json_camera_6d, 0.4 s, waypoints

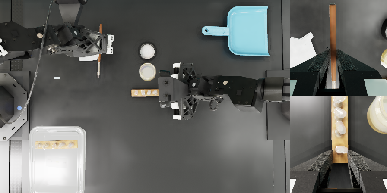R 64 -11 764, -53 3 85, -1 -100 3, 20. L -131 -143 719, 32 -13 94, 94 10 -31, 5. Camera 778, -1 -3 -100
{"right": {"position": [0.064, -0.011, 0.764], "rotation": [-0.851, -0.011, -0.525, -0.007, -0.999, 0.032], "gripper": 0.020}, "left": {"position": [-0.131, -0.143, 0.719], "rotation": [0.053, -0.987, -0.154, 0.944, 0.099, -0.313], "gripper": 0.005}}

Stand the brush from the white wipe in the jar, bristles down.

{"right": {"position": [0.064, -0.011, 0.764], "rotation": [-0.851, -0.011, -0.525, -0.007, -0.999, 0.032], "gripper": 0.000}, "left": {"position": [-0.099, -0.143, 0.666], "rotation": [0.127, -0.874, -0.468, 0.746, 0.396, -0.536], "gripper": 0.000}}
